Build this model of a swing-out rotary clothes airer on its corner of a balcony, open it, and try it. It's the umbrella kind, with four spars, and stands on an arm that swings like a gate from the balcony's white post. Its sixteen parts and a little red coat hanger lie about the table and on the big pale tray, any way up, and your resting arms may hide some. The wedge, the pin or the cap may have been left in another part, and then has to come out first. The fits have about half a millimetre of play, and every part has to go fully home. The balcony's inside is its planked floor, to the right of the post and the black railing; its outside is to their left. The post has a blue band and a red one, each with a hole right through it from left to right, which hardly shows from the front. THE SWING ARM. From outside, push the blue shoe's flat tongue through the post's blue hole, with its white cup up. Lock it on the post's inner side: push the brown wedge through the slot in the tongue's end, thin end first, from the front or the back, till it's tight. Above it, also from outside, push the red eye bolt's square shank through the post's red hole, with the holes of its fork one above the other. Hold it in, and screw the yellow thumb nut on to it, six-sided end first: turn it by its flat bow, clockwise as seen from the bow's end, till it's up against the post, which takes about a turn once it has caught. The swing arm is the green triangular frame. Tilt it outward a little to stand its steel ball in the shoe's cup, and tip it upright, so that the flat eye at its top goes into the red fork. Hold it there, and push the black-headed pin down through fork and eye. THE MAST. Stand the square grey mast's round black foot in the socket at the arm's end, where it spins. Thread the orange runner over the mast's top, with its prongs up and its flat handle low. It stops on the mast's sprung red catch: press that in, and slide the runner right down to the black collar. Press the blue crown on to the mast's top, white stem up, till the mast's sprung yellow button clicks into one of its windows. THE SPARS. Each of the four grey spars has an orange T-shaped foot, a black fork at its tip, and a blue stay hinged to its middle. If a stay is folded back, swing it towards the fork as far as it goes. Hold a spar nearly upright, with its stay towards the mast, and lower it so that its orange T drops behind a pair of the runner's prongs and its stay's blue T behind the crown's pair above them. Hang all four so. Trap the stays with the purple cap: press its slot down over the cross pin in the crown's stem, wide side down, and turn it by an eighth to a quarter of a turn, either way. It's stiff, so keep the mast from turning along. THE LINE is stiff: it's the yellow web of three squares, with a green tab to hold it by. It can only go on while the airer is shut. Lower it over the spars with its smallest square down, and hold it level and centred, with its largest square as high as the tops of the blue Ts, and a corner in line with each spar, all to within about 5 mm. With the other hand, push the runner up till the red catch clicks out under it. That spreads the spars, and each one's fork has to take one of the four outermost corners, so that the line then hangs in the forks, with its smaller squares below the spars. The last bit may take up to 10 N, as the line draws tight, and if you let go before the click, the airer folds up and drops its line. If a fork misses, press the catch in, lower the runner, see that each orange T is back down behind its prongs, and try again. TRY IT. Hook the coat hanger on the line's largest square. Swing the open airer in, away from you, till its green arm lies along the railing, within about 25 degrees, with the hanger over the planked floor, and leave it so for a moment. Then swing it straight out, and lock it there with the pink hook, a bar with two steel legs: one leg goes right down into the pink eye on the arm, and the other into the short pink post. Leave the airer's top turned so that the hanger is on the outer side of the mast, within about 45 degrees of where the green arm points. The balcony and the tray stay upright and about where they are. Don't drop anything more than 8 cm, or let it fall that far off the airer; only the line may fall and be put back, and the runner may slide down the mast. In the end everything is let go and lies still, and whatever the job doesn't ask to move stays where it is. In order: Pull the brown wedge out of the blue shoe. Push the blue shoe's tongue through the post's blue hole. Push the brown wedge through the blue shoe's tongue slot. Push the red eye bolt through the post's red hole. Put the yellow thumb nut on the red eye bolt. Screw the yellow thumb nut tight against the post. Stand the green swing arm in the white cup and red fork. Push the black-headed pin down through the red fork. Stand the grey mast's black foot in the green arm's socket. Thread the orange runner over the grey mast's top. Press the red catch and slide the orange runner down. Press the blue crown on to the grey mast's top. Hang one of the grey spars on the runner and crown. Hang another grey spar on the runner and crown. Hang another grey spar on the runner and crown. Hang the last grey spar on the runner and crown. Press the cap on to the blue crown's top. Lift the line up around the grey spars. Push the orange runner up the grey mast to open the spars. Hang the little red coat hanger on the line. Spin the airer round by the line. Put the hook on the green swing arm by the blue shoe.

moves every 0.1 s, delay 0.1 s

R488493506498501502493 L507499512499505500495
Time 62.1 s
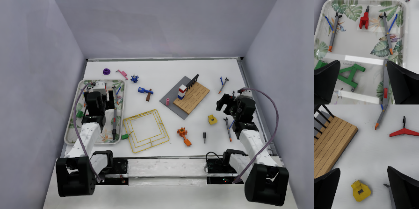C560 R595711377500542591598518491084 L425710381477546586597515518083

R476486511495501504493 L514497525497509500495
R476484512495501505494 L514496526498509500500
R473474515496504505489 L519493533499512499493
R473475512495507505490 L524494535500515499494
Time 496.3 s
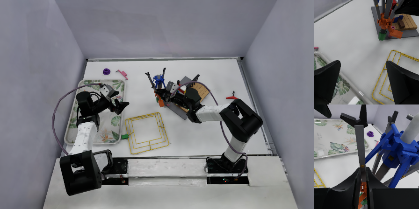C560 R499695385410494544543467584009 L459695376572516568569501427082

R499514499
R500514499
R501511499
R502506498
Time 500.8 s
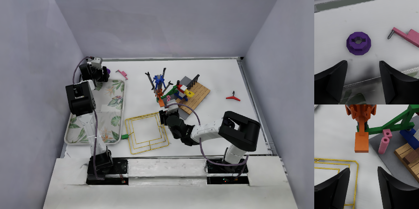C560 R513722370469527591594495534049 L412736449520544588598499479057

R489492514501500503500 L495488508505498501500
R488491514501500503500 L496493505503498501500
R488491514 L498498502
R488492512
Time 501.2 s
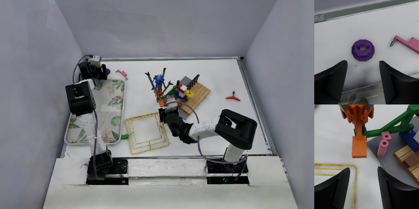C560 R512722373470527592595495532049 L411733452518540590598501480057

R490493509
R491492507
R491491506
R491491506
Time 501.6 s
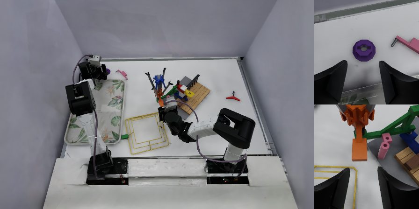C560 R512723374470527592595496532049 L410733452517540590598501481057

R491491505
R491491505
R493492504
R496496503
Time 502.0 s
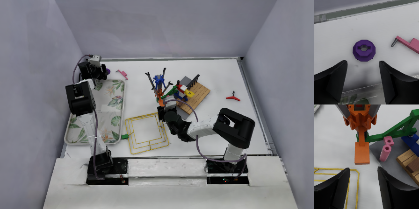C560 R510721375470526592595497532049 L410732452517540590598501481057

L501502499
L501502499
L501502499
L500502499
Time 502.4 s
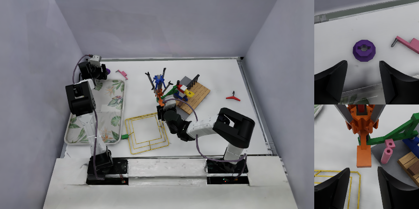C560 R509720376469525592594497533049 L410732452517540590598501481057

L500502499
L503506508500501500500
L505509514
L506511519500502500500
L505512515
L508511512
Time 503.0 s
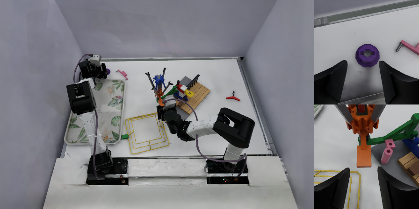C560 R509720376469525592594497533049 L409735456517539590598502481057

L510509509
L511508507
L510508506498502499500
L509508506
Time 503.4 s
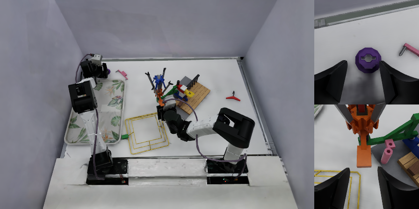C560 R509720376469525592594497533049 L410737459517539590598502481057

L508508507
L509508505
L510507502
L510504501
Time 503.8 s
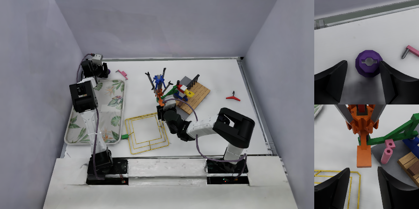C560 R509720376469525592594497533049 L410739461518540590598501480057

L509502501
L508501501
L508501501
L507501500
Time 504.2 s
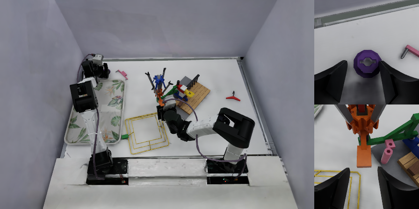C560 R509720376469525592594497533049 L411740461518540590598501480057

L505501500
hold
hold
L498500500
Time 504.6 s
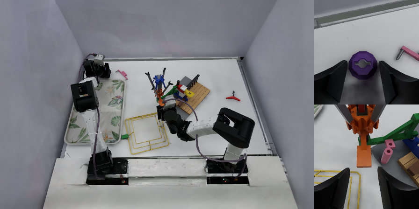C560 R509720376469525592594497533049 L413740461519541589598500479057

L498500500
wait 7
L499501499500499500460
L499500499500499500460
L499500499500500500460
L499500499500500500466
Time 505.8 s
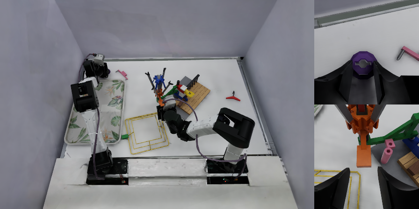C560 R509720376469525592594497533049 L412740461519541589598500479035

L500500499500500500466
L501500499500500500466
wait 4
L501481499
L501461499502501500490
L513442501501499500490
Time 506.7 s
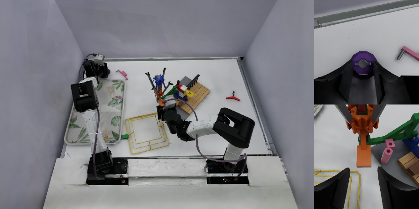C560 R509720376469525592594497533049 L412740461519541589598500480035

L525424503501497499490
L523427506503497500490
L537426508503496500490
L545433505500493499490
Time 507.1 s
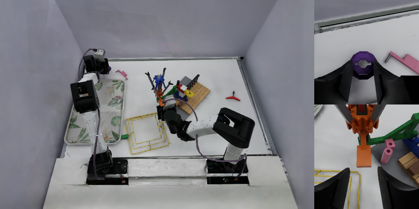C560 R509720376469525592594497533049 L417729461517543589598499482035

L550439498497490498490
L555435494496489498490
L554429489498489499490
L532439491500490500490
